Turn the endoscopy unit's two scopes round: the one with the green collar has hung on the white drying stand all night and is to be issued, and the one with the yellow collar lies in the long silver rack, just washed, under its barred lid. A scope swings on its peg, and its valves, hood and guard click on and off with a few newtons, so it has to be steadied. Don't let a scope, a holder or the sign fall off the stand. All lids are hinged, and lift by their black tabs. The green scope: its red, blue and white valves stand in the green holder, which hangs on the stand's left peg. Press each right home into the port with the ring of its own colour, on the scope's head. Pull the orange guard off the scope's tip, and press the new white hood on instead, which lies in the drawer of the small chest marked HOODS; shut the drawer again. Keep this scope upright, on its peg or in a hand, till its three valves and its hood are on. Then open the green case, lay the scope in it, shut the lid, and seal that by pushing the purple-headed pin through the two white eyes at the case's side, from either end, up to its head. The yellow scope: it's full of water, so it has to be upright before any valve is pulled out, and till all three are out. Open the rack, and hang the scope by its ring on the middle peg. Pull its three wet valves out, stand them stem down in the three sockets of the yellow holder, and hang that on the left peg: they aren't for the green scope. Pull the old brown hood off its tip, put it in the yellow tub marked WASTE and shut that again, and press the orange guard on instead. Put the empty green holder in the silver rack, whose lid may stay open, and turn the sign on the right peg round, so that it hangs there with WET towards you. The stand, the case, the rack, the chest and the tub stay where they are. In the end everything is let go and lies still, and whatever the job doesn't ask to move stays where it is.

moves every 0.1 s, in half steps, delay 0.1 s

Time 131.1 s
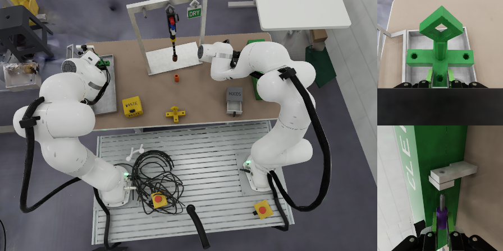C570 R586772453583550524449586495016e585670353 L366770437496582557600499508025e395656313

R502500483 L503526503
R498498484 L500522502502500502490
R500502484 L500522502
R502502483 L500520502
R502502483 L498514502
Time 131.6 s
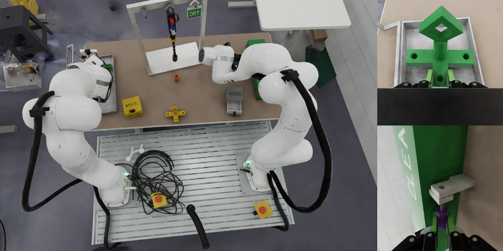C570 R586771449583550524449586495016e585668351 L366776437496581558600500508025e397658318

R502502489 L498506500
R502502491 L500504500
R503502487 L502506500
R503502487 L500506500
R501502487 L500504502
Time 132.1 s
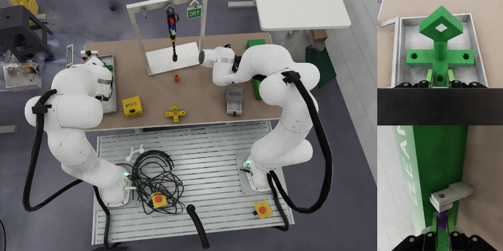C570 R586771446583550524449586495016e586667349 L366778437496581558600500508025e398659320

R502504489 L498502500
R502504489
R503502493
R502502498
R502502498
